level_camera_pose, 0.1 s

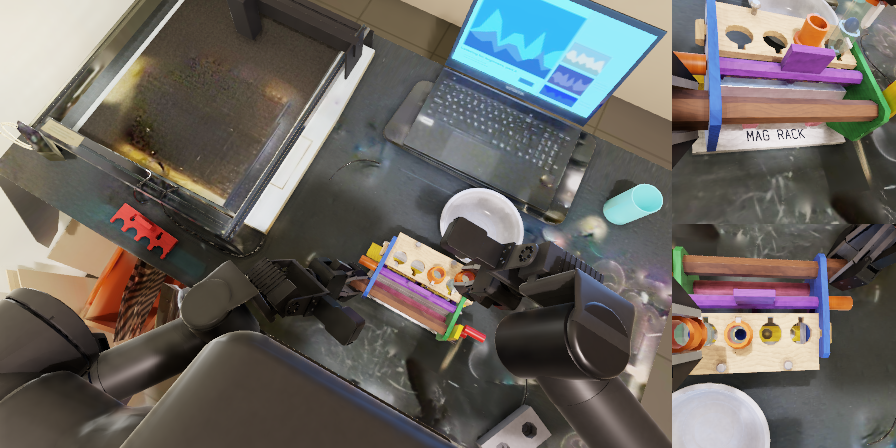R 228 713 105, -21 97 12, 49 0 87, 26. L 37 806 115, 63 76 16, -42 51 -75, 31. Camera 899, 0 96 28, 100 0 0
R557678276479597512549500587026 L509701279563576516458551425031

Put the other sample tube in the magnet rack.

R557679276478597512549500587000 L509701279563576516458551425000
